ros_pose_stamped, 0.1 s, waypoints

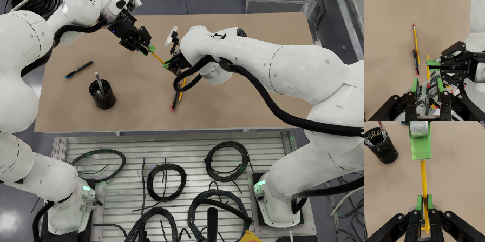R 422 14 142, 24 66 -71, 94 -34 0, 7. L 445 81 197, -24 -66 -71, -24 -67 70, 32. Camera -227 -4 1049, 41 -3 -91, -3 -100 1
right_pose: {position: {x: 0.4223, y: 0.0142, z: 0.1421}, orientation: {x: -0.756, y: -0.531, z: -0.313, w: 0.219}}
right_gripper: {position: 0.0066}
left_pose: {position: {x: 0.4455, y: 0.0811, z: 0.1969}, orientation: {x: 0.912, y: -0.157, z: -0.066, w: 0.373}}
left_gripper: {position: 0.0321}

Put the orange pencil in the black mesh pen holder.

right_pose: {position: {x: 0.4216, y: 0.0141, z: 0.1422}, orientation: {x: -0.756, y: -0.531, z: -0.313, w: 0.219}}
right_gripper: {position: 0.0000}
left_pose: {position: {x: 0.4429, y: 0.0733, z: 0.1890}, orientation: {x: 0.914, y: -0.158, z: -0.066, w: 0.368}}
left_gripper: {position: 0.0320}
